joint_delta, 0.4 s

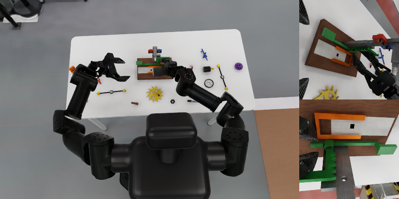R joints -43 -24 63 -88 27 42 34, 601 -33 44, 62 28 -74, 77 0 64, 22. L joints -33 45 -34 -81 20 18 -59, 536 179 97, 26 -76 -59, -94 -33 2, 95. Camera -24 57 1250, 30 0 -95, -2 -100 -1

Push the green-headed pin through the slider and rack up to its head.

R502500500498501503500492
